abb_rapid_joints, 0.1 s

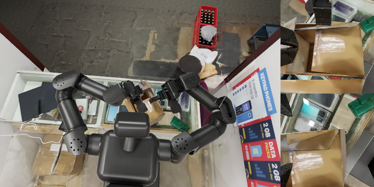R joints -76 -58 63 -120 1 -60 91, 328 -145 273, 10 20 -97, -49 86 13, 95. L joints -104 31 -86 -142 -1 52 -83, 332 -22 312, 26 -17 -95, -48 83 -28, 0. Camera -50 -42 1289, 38 2 -93, 7 -100 1
T_ROB_R: MoveAbsJ [-75.6,-58.2,62.7,-119.7,1.2,-60.1,90.7], vmax, fine, tool0;
T_ROB_R: g_MoveTo 94.6;
T_ROB_L: MoveAbsJ [-103.9,31.5,-86.1,-141.7,-1.1,52.3,-83.4], vmax, fine, tool0;
T_ROB_L: g_MoveTo 0.0;

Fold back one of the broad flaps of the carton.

T_ROB_R: MoveAbsJ [-76.3,-57.8,63.8,-120.7,0.8,-59.6,92.2], vmax, fine, tool0;
T_ROB_L: MoveAbsJ [-104.1,30.5,-86.9,-141.0,-1.1,52.0,-84.1], vmax, fine, tool0;
